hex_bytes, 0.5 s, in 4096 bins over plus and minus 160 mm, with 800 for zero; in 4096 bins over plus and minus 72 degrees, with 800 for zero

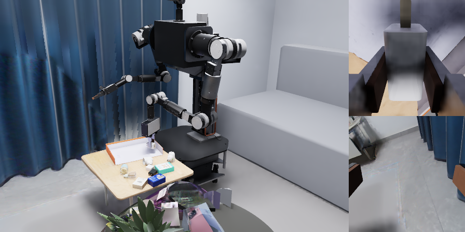R -568 649 2159, -78 36 -51, -42 30 86, 74. L -142 838 1776, 0 100 0, 50 0 87, 23. Base. Camera 898, 0 34 94, 100 0 0

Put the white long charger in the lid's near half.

80080080080080080000080F887882801800855C028047FE7FF
